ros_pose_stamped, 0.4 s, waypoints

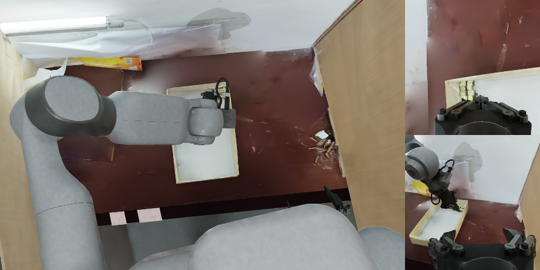R 125 -219 222, 85 13 -51, 14 -99 -2, 89. L 417 -90 20, 32 -25 -91, -90 22 -37, 0. Camera 123 16 1340, 16 -4 -99, -23 -97 0
right_pose: {position: {x: 0.1250, y: -0.2188, z: 0.2222}, orientation: {x: -0.866, y: -0.053, z: -0.495, w: 0.044}}
right_gripper: {position: 0.0894}
left_pose: {position: {x: 0.4168, y: -0.0903, z: 0.0201}, orientation: {x: -0.592, y: 0.779, z: -0.200, w: 0.052}}
left_gripper: {position: 0.0000}

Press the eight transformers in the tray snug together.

right_pose: {position: {x: 0.1251, y: -0.2189, z: 0.2223}, orientation: {x: -0.866, y: -0.053, z: -0.495, w: 0.044}}
left_pose: {position: {x: 0.4247, y: -0.1008, z: 0.0184}, orientation: {x: -0.592, y: 0.779, z: -0.200, w: 0.050}}
